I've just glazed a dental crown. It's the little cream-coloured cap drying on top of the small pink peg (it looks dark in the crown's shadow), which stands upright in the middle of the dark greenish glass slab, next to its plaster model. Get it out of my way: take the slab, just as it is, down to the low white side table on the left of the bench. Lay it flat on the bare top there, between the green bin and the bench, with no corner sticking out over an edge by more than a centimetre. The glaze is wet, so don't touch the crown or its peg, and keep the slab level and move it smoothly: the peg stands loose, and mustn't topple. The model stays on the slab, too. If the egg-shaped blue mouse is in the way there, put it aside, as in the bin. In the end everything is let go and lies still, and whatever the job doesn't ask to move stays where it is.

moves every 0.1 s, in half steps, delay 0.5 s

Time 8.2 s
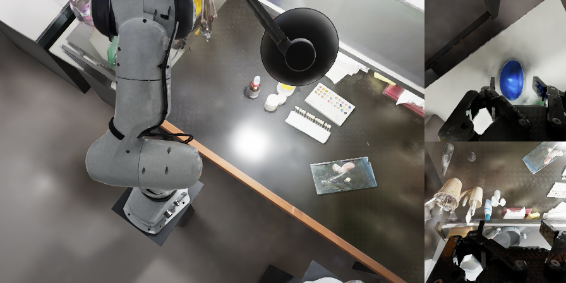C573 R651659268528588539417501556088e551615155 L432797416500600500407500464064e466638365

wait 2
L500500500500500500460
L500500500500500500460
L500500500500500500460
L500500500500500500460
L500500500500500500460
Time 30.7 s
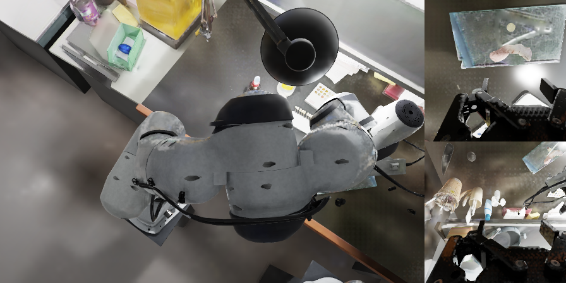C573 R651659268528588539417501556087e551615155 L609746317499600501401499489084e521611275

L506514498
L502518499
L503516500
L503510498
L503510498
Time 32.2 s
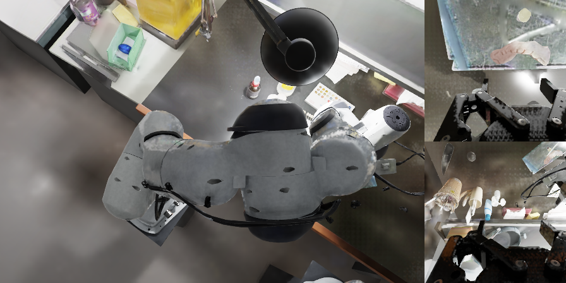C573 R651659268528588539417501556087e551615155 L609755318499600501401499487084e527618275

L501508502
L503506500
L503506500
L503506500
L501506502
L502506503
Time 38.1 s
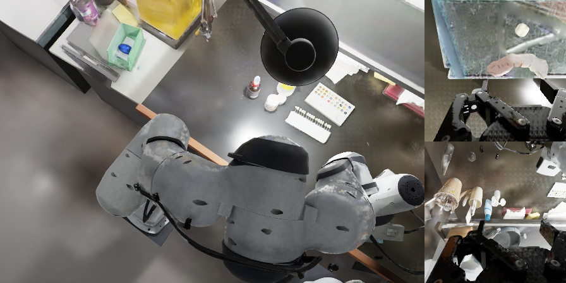C573 R651659268528588539417501556087e551615155 L612758274500600500400500508084e522618261

L499500476
L501500477500502500500
L501500477500504500500
L501500477
L499500486
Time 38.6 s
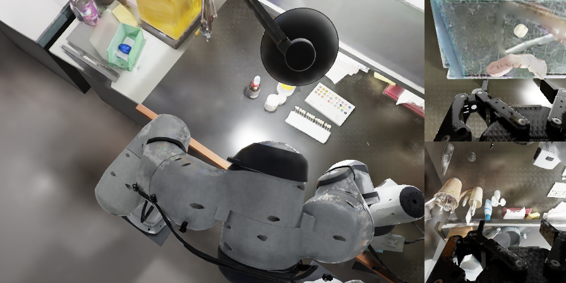C573 R651659268528588539417501556087e551615155 L612757268499600501401499511084e521618259

L500500490
L500500490500502500500
L501500487
L501500487
L502500489498502501500
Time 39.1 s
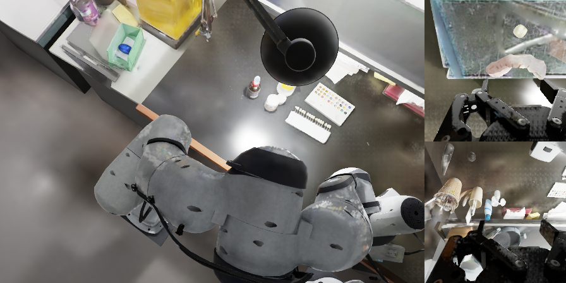C573 R651659268528588539417501556087e551615155 L611757263499600501401499513084e520618257

L501502492
L501502492
hold
hold
hold
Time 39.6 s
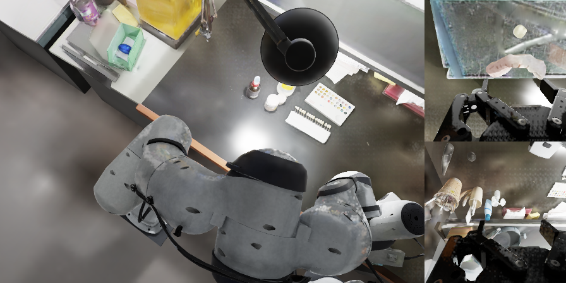C573 R651659268528588539417501556087e551615155 L611757261499600501401499514084e519618256

hold
hold
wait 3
L500492500
L500484503
L498466507500502500500
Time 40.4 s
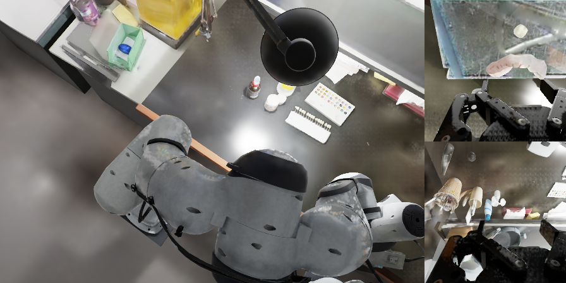C573 R651659268528588539417501556087e551615155 L611757259499600500401499515084e519617257

L491452512
L477438512498510501495
L465434513498518501495
L450432517496526501482
L439434518494530502486
L431438518494532502474
L431440518495536504483
L439452512495530504476
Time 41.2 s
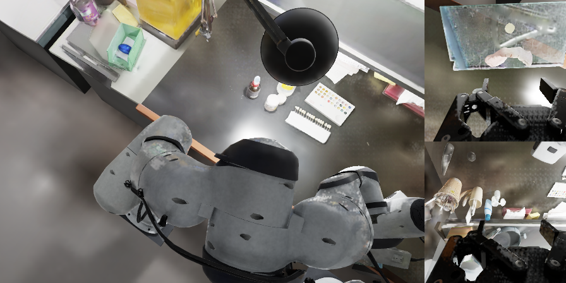C573 R651659268528588539417501556087e551615155 L609745261499600499403499522079e513610261

L450460510495524504483
L467476509498516501489
L476484505498510501500
L490494503
L493500500
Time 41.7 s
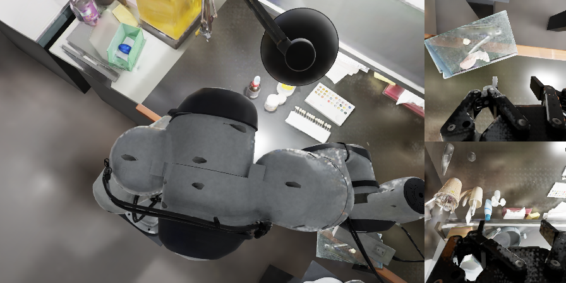C573 R651659268528588539417501556087e551615155 L593729265496600494413499550048e500597272

hold
hold
hold
hold
L497502500e498500501
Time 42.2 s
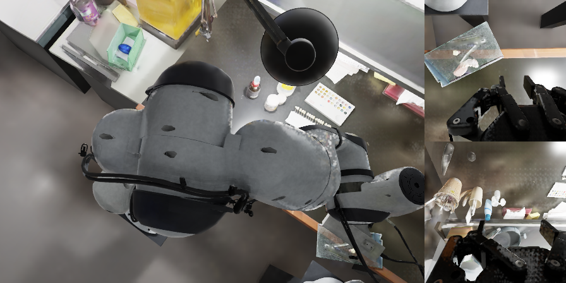C573 R651659268528588539417501556087e551615155 L589725266495600493418499557037e494593278

L490506497497502502500e500500500
L480514493495502506500e503502498
L469524488493504510500e508504494
L461532484491506514500e513506491
L453538477485506516500e516508488
L447540475481506519500e519510489
L440540469479506518500e519510489
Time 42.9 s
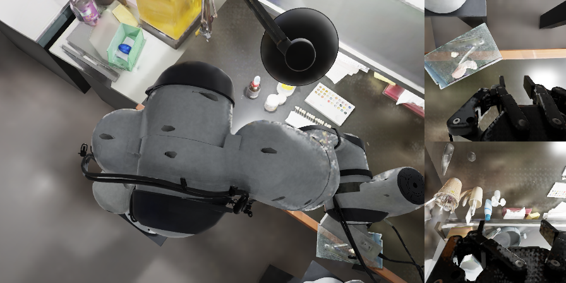C573 R651659268528588539417501556087e551615155 L586727266492599491418499558037e494594277

L434540461475506521500e522512486
L431540454470504520500e525514487
L431538447466504518500e528516487
L432534441462504516500e529518489
L433528433459502512500e531520487
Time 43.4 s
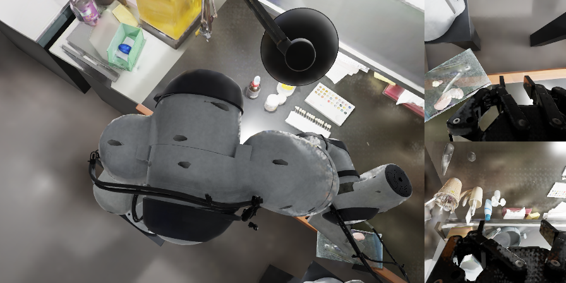C573 R651659268528588539417501556087e551615155 L573736260476595480422494563037e498596275

L441524429456498510500e533522488
L448518426453496507500e533524488
L457512425451492501500e536526491
L469506421451488494500e534526492
L479502424450484490500e532526493
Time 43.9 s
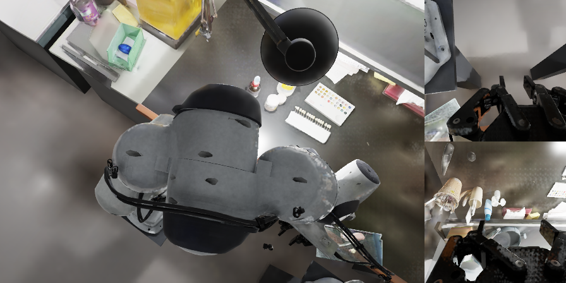C573 R651659268528588539417501556087e551615155 L554745245461579453426503567037e504600272

L495498429452478486500e536530496
L510496436454474482500e538532497
L520494443459470475500e534530500
L533494453464466472500e533530498
L542496466469462468500e533532501
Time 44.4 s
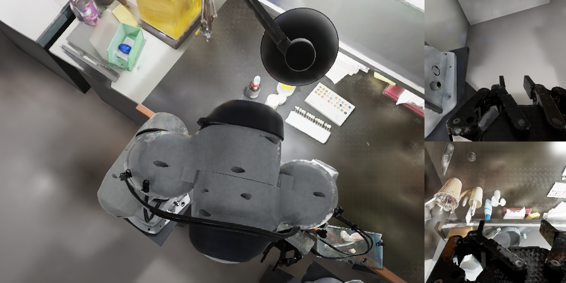C573 R651659268528588539417501556087e551615155 L543747225466551421421531554037e512606269

L549496479474460465500e534534502
L557500493481458464500e532534506
L559502506488456464500e529532506
L560504518494454462500e528532507
L556508528500454463500e526532508
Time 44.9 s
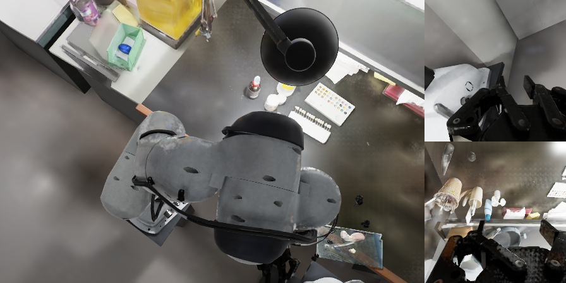C573 R651659268528588539417501556087e551615155 L550745212500523403423563514037e521613269

L553510538505454466500e526532508
L549512546511456467500e524530509
L542510551515458469500e522528509
L535512554517460473500e520528510
L529512556517462475500e520528510
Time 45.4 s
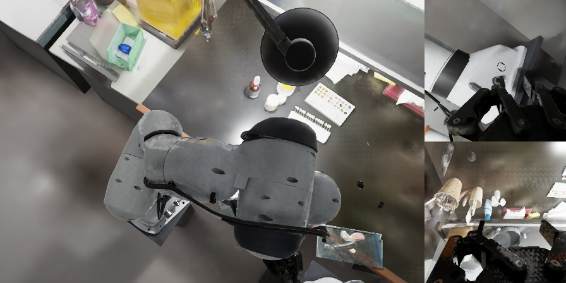C573 R651659268528588539417501556087e551615155 L565746215544507410451586483037e528622270

L523512555519466479500e517526510
L518512551519470481500e514522509
L513508545517474485500e510516507
L508506538514478489500e510514507
L504506532514484492500e508510507
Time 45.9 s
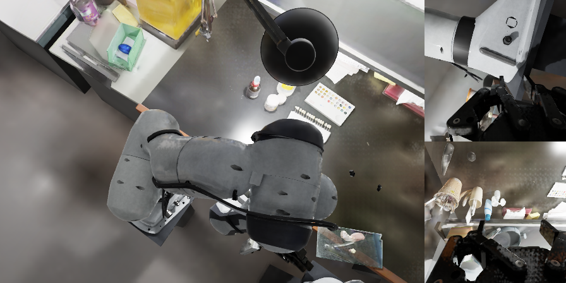C573 R651659268528588539417501556087e551615155 L576749230575502433483597484037e533628272

L505502524510488493500e505508506
L503502515504492495500e505508504
L501502504e504506502
hold
hold
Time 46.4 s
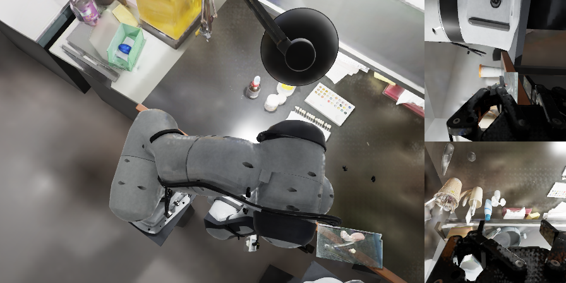C573 R651659268528588539417501556087e551615155 L579751241587501451498600499037e536633274

hold
hold
hold
hold
hold
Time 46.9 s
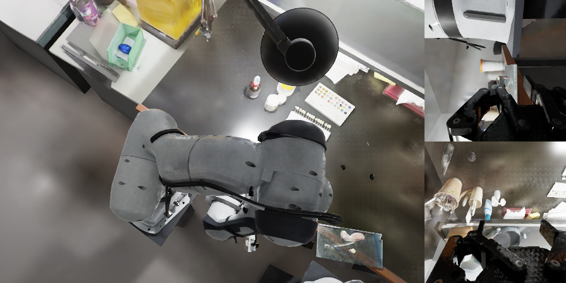C573 R651659268528588539417501556087e551615155 L579752243589500454500600500037e537634275

hold
L528508487e504502512
L583518468500496500500e509506536
L606520465e512508546
L563512484e507504530
L502506499
L483502497
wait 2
